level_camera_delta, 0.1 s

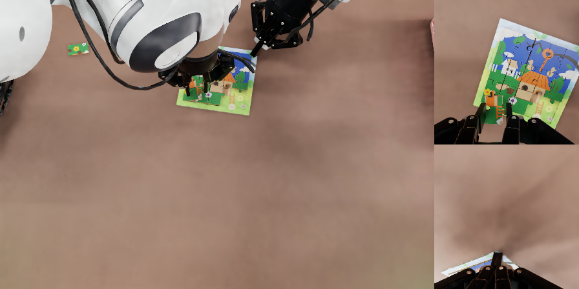R 93 848 502, -45 83 -34, 70 10 -71, 0. L -31 816 402, -2 100 -1, 99 2 16, 30. Camera 866, 1 94 33, 100 -1 0

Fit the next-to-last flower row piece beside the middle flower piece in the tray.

R500500500500500500501 L546509503503525503490
